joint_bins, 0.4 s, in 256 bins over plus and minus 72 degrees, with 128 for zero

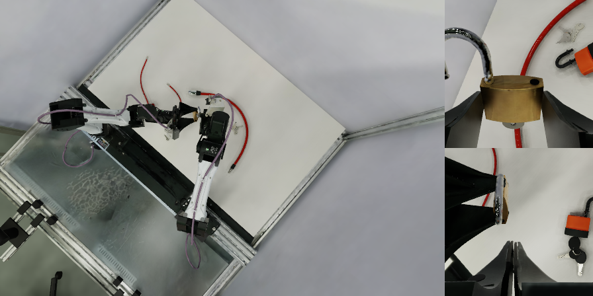R joints 27 94 92 -47 -25 -2, 333 -56 255, 34 64 -69, 68 -67 -29, 0. L joints -41 88 34 47 13 43, 325 5 179, 59 -80 -13, -64 -36 -68, 48. Camera 235 -235 1277, 6 5 -100, 66 -75 0

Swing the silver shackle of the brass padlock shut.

134 133 130 134 129 134 0 128 128 128 128 128 128 14
